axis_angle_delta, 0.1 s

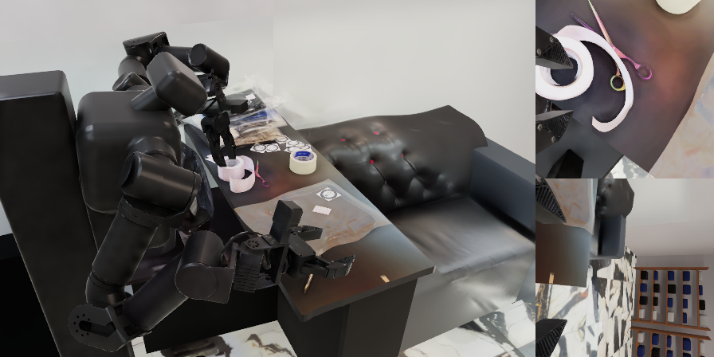R 371 -331 165, 93 25 -26, 26 -97 1, 103. L 247 254 73, 19 -18 -97, -71 -70 -1, 51. Camera -24 -1018 844, 26 80 -54, 95 -30 0

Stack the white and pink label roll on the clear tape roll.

left position: -0.2 -0.1 -1.5; rotation: -0.45 0.89 0.01 0.4; gripper: 5.2
